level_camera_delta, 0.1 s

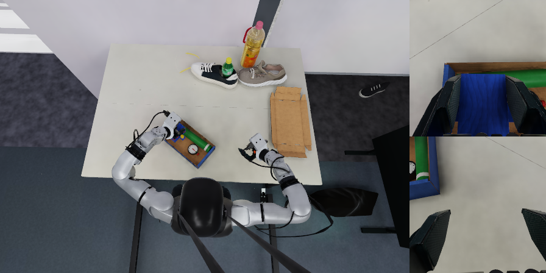R 204 881 268, -50 62 61, 78 1 63, 78. L -98 876 352, 48 68 55, 75 0 -66, 46. Camera 1000, 2 95 33, 100 -2 0

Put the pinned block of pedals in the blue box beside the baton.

R500500500500500500501 L497522496500499501454
